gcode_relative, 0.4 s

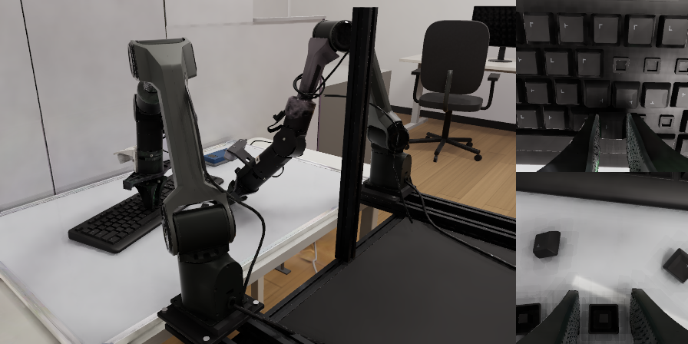R 274 -23 26, 65 26 -72, 39 -92 1, 29. L 368 139 46, 4 5 -100, 28 -96 -3, 15. Camera -427 667 480, 61 -70 -36, -75 -66 0

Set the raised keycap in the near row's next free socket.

T1 G91 G1 X-0.6 Y-0.7 Z-0.9 A0.0 B0.0 C0.0 S30.6
T2 G91 G1 X-1.1 Y0.0 Z-3.1 A0.0 B0.0 C0.0 S8.5
